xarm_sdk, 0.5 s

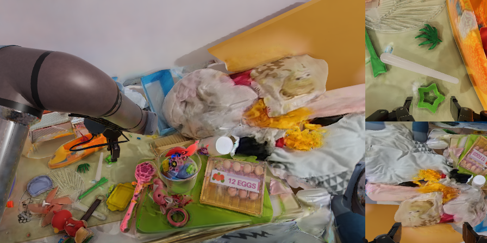R 374 -477 636, 49 -1 -87, -2 100 -2, 88. L 673 280 30, -3 16 -99, 99 16 -1, 58. Camera -198 194 964, 72 -16 -67, -22 -97 0
right.set_servo_cartesian([374.2, -477.5, 635.8, -178.5, 29.6, -178.4])
right.set_gripper_position(850)
left.set_servo_cartesian([673.1, 280.3, 30.4, -179.5, -9.1, 98.9])
left.set_gripper_position(566)

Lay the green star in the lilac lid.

left.set_servo_cartesian([673.5, 283.7, 14.0, -179.9, -9.1, 98.9])
left.set_gripper_position(181)
